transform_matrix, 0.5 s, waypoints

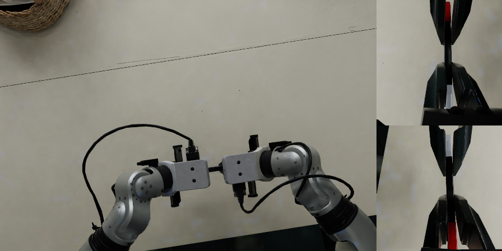R 302 -37 66, -2 70 -71, 100 1 -2, 9. L 302 7 67, 0 -70 -71, -100 -2 1, 9. Camera 355 29 853, 5 -1 -100, -12 -99 0
right matrix: 0.005 1.000 -0.017 0.302 0.714 0.008 0.700 -0.037 0.700 -0.015 -0.714 0.066; gripper: 0.009
left matrix: 0.024 -1.000 0.005 0.302 -0.712 -0.021 -0.702 0.007 0.702 0.014 -0.712 0.067; gripper: 0.009

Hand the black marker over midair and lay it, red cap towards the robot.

right matrix: 0.000 1.000 -0.017 0.302 0.711 0.012 0.703 -0.037 0.703 -0.012 -0.711 0.066; gripper: 0.000
left matrix: 0.024 -1.000 0.010 0.301 -0.708 -0.024 -0.706 0.007 0.706 0.010 -0.708 0.067; gripper: 0.035
